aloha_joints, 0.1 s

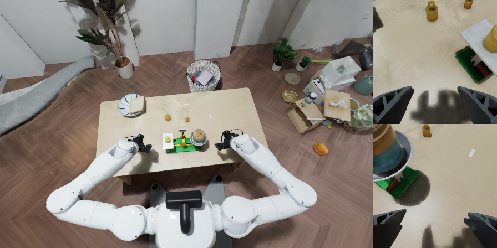R joints -34 -9 19 -115 78 44 0, 431 -250 146, 46 31 -84, 56 -83 0, 78. L joints -7 -13 25 -117 -92 38 12, 438 227 147, 48 -28 -83, -51 -86 0, 56. Camera 1 -6 1289, 44 -2 -90, -5 -100 0
[-0.120, -0.221, 0.431, -2.039, -1.612, 0.662, 0.218, 0.71, -0.590, -0.160, 0.328, -2.008, 1.369, 0.769, 0.003, 0.99]

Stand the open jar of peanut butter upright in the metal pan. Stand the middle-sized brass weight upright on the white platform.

[-0.123, -0.210, 0.440, -2.000, -1.547, 0.673, 0.135, 0.71, -0.579, -0.182, 0.324, -1.943, 1.312, 0.772, 0.078, 1.00]
